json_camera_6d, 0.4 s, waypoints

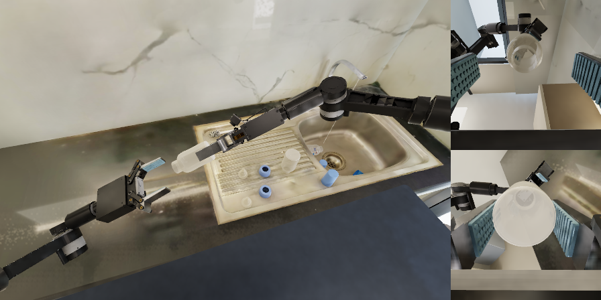R -54 8 547, -89 45 13, 8 -13 99, 51. L -158 62 567, 88 -45 -12, -30 -75 59, 84. Base. Head -17 53. Camera 709, 0 -61 -79
{"right": {"position": [-0.054, 0.008, 0.547], "rotation": [-0.458, -0.886, -0.078, 0.076, -0.127, 0.989], "gripper": 0.051}, "left": {"position": [-0.158, 0.062, 0.567], "rotation": [0.357, 0.482, 0.800, -0.301, -0.751, 0.587], "gripper": 0.084}, "base": [0.000, 0.000, 0.000], "head": [-0.300, 0.918]}

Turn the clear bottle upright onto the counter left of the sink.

{"right": {"position": [-0.054, 0.008, 0.547], "rotation": [-0.457, -0.886, -0.078, 0.078, -0.127, 0.989], "gripper": 0.045}, "left": {"position": [-0.110, 0.038, 0.559], "rotation": [0.356, 0.484, 0.800, -0.302, -0.750, 0.588], "gripper": 0.080}, "base": [0.000, 0.000, 0.001], "head": [-0.298, 0.917]}
